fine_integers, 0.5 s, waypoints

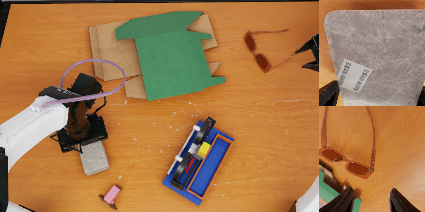R 460 -393 100, 25 41 -88, -78 -45 -43, 41. L 242 210 24, -4 2 -100, 34 -94 -3, 76. Camera -7 -6 850, 40 2 -92, 0 -100 -2
46001,-39344,9951,-23262,12560,-437,4112,24217,20954,2417,-30681,-5351,529,7599

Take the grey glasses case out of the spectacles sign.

45999,-39343,9950,-23278,12572,-441,4070,25249,20349,3865,-30990,-5513,126,7613
